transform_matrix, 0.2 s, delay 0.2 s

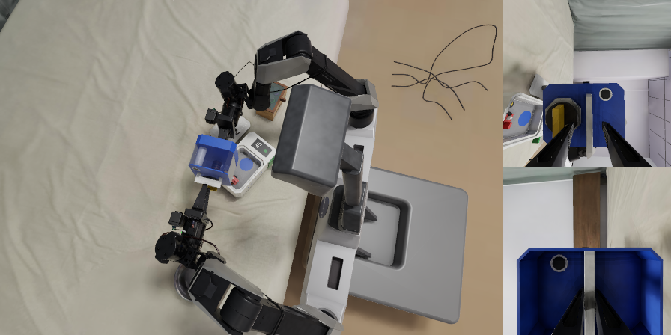R 372 -54 260, -1 100 1, 0 1 -100, 10. L 372 71 269, 2 -100 -2, 1 -2 100, 35. Camera 207 206 1051, 7 -28 -96, -97 -26 0
right matrix: 1.000 0.001 -0.005 0.372 0.005 0.013 1.000 -0.054 0.001 -1.000 0.013 0.260; gripper: 0.010
left matrix: 1.000 0.007 0.021 0.372 0.022 -0.019 -1.000 0.071 -0.007 1.000 -0.019 0.269; gripper: 0.035

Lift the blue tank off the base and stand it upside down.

right matrix: 1.000 0.000 -0.005 0.372 0.005 0.013 1.000 -0.054 0.000 -1.000 0.013 0.260; gripper: 0.000
left matrix: 1.000 0.012 0.013 0.371 0.013 -0.019 -1.000 0.050 -0.012 1.000 -0.020 0.271; gripper: 0.032
